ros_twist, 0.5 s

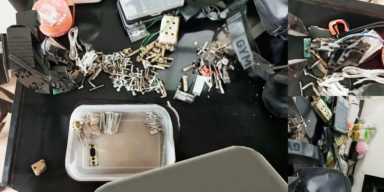R 374 -330 157, 79 22 -58, 26 -97 -1, 108. L 399 212 39, 0 0 -100, 2 -100 0, 49. Camera 142 21 802, 24 -5 -97, -19 -98 0

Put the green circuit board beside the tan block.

right_twist: {linear: {x: 0.000, y: 0.000, z: 0.000}, angular: {x: 0.00, y: 0.00, z: 0.00}}
right_gripper: {position: 0.108}
left_twist: {linear: {x: -0.002, y: -0.002, z: -0.033}, angular: {x: 0.00, y: 0.00, z: 0.00}}
left_gripper: {position: 0.050}
